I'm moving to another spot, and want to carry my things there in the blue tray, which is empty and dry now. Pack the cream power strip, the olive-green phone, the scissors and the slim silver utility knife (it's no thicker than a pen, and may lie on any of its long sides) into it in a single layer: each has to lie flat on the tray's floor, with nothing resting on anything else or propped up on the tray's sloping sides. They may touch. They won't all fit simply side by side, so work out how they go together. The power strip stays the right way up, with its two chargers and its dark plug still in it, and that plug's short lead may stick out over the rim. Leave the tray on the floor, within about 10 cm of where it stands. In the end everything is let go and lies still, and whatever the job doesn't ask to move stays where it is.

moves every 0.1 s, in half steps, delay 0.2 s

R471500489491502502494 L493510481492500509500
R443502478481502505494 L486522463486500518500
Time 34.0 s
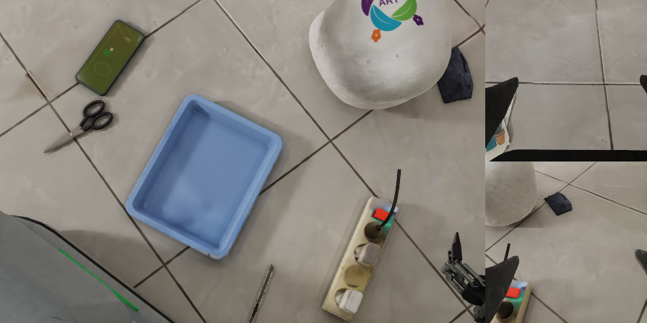C577 R596716269519553582597502477102e512652155 L451720407562559551562502422102e365675284

R445498484485500504495 L493514468491502515500
R446496486487500503491 L496512468490502513491
R438500479481502505492 L489518463487500515491
R427498478479502506494 L491518462488502517493
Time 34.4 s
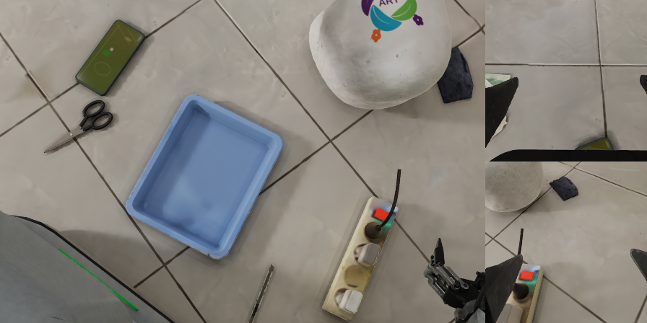C577 R588716266518562576597502475095e509649151 L448723401556569546562502422101e362673285

R452494487487502503500 L494516472491502512500
R451496485488502504492 L477532457489504521494e382380619
R440498478482502506492e496462472 L479540443484504522494e423392603
R427498478479502506494e502456470 L487532444486506521500
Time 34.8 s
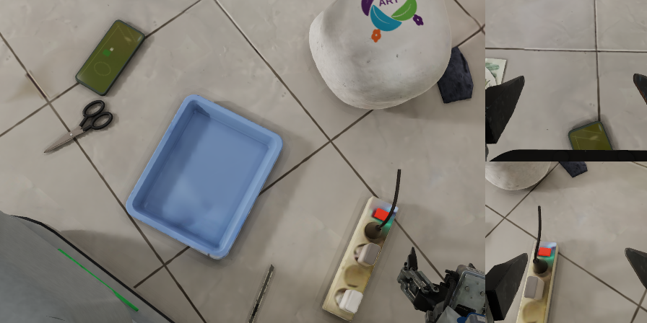C577 R576716262518572567596502473088e504644146 L447725397550576542563501422092e348662297

R449498486487498503500 L495518464493504513500
R443500488486498505492 L492518463493502511493
R437502478481502507492 L486524453488502514493e490446553
R424498480481502507494e596376471 L483528445486504518495e495440565
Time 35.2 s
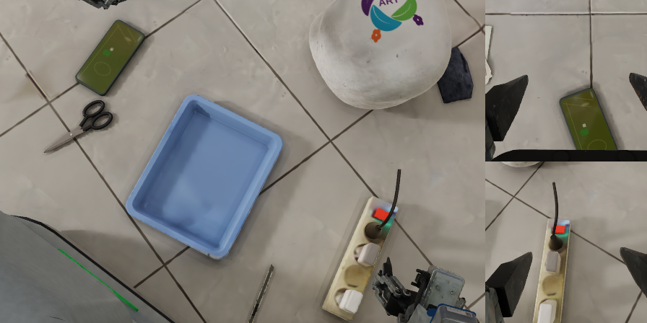C577 R566716258516580558595502470080e505637142 L443731388541585534562502421087e338647312

R443504481482498503500 L490518465494504512500
R438508479484496505492 L492520463493502511492
R433506476481500507492e574422511 L485526451490502513492e506474531
R422504474479500509494e588418523 L483528445490504513495
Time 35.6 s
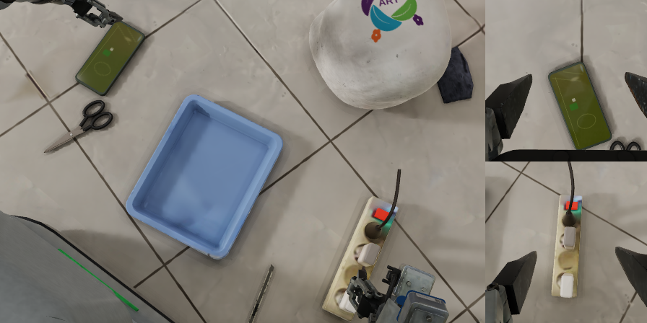C577 R555716255514587547595502468073e517621139 L441736379533591527561501421080e337639321

R444504483485498507500 L489518463495502509500
R447518483486498505493 L488520461493502508493e506484521
R443532478484502505493e554484534 L485524454493502511493e507484519
R431536480482502509495e574480549 L480530445491502512495
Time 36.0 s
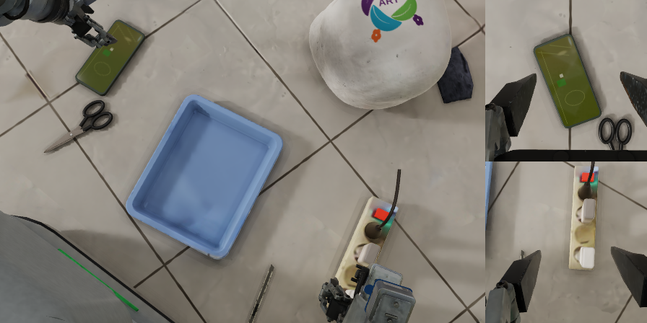C577 R543717250511593536594502466065e530610142 L438740370526594521561501420073e338635325

R456524486488498507500 L492518461493502508500
R465532491491498505495 L489520460495502506492
R463550488490502503495e539522541 L486524453495502506492e504490512
R456560486488502504500e514550527 L482532438492502506494e505490514
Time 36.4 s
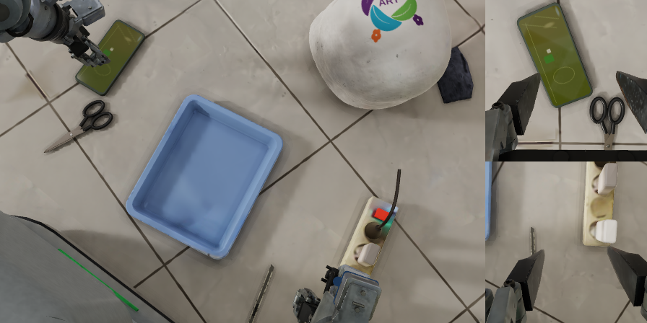C577 R533723247507596526593503465059e539609148 L434745362519597517560502420066e339634327

R471540489491500505500 L486520463496504505500
R472542494494500505500 L486520463496502505492
R473554491491502502500e485560509 L486524455498502504493
R461564485489504506500e489562519 L482530438495502504495e505496509
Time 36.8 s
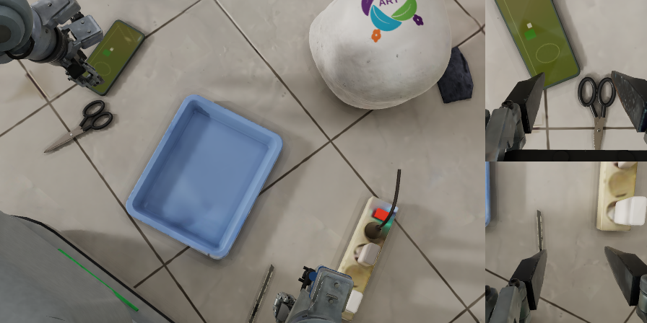C577 R526733245504598520593503464055e541617153 L431750353516598513559501419059e340633329

R475542494494502505500 L486520455e508488517
R477544493492500503492 L486518465497504502493
R471554489490502503492e498544524 L485522461500502503494
R465558487489502506494e501544527 L483526452497502502500
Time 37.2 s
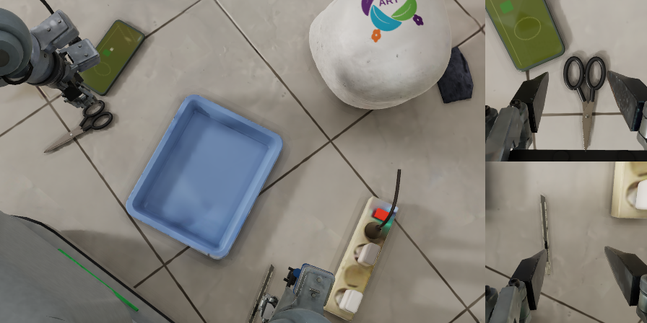C577 R521743243502599514593503462054e538627155 L429755344514598511558501418052e341633330

R479538493494500502500 L491518462e506498508
R485530494496500501500 L492512473498502501495e507494512
R482530493494500502500e509518521 L490512477501502502495
R482530493494502502500e516514528 L492512476
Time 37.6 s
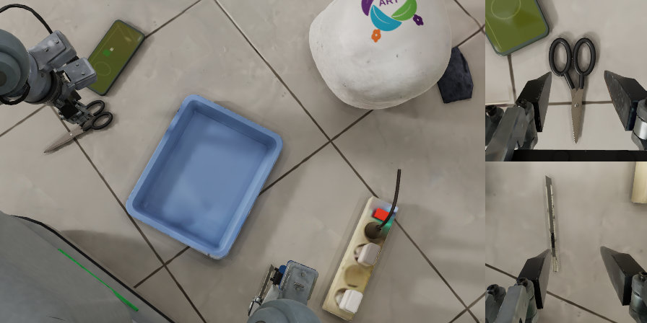C577 R515752241500600508592503461048e538634159 L426759337513599509557500418047e341633330

R489524496 L494510479
R494518495496500501500 L497508482
R492516496 L496506485e509496511
R493514498e523498523 L496506485e510494513
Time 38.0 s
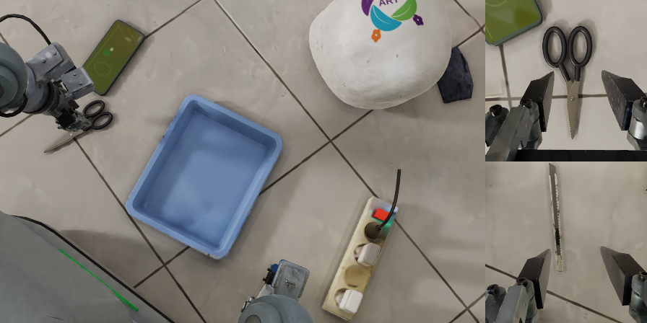C577 R512757240499600505592503460048e539637162 L425760334512599510557501418043e342633330

R492514496498500501500e529494528 L496506488
R498512494 L495506491
R498514497497500500500 L497506490498502501500
R496510495 L498504491
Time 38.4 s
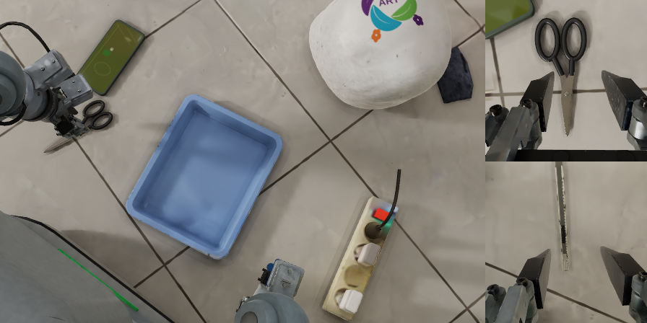C577 R511760240498600504592504460048e541638166 L424762331513599510557501418043e343633331

R497504500e513498513 L499502496
Re514494512
R504500499
hold
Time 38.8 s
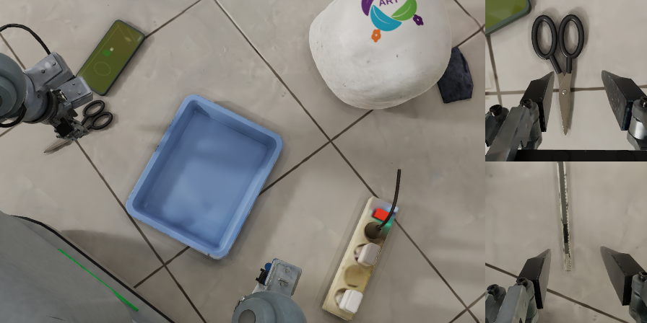C577 R510761240497600503592504460048e542639167 L424762330512599509556501417043e343633331

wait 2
L488518504
L480534510
L473536514
L483522508
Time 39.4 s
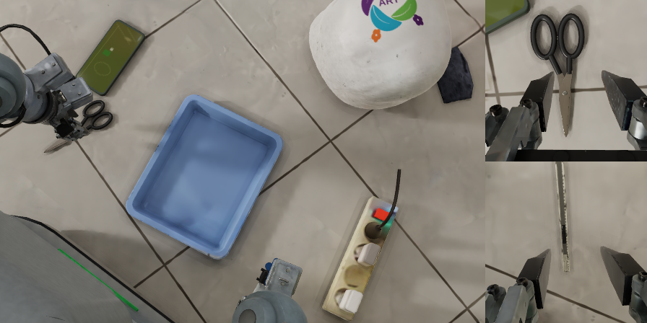C577 R510761240498600503592503460048e543638168 L423764330513599509555500417043e343633331

L492520503
L499522498
L497522500
L496518501
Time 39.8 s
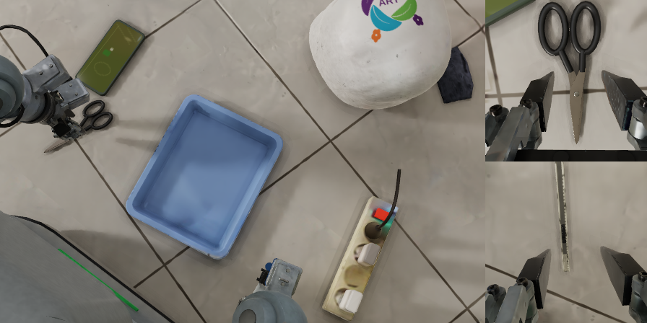C577 R510761239498600503592503460048e543638168 L420769332512599509556501417043e343635331

L498514501
L497514500e509502508
L499514498e512502509
L498514501
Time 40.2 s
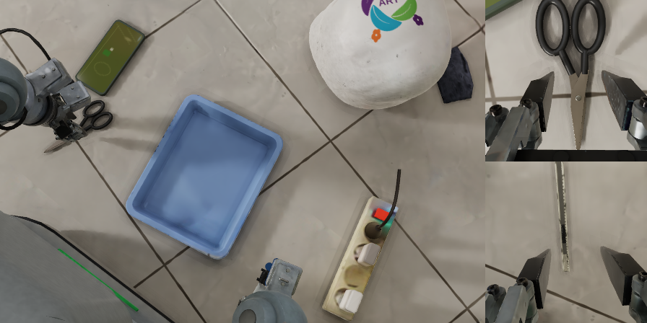C577 R510761239498600503592503460048e543638168 L420773332512599509556501417043e345637331

L501508502500500500460
L500502503502500499460
L502500503502500499470
L500500500500500500488
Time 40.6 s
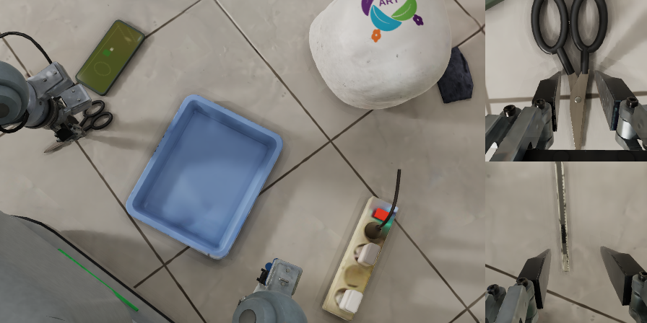C577 R510761239498600503592503460048e543638168 L420775332512599509555501417022e346637331

L498500501500500500488
L498500501500500500488
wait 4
L506468498
L515434496500496500490
L550442489500492497490
L576466484500490497490
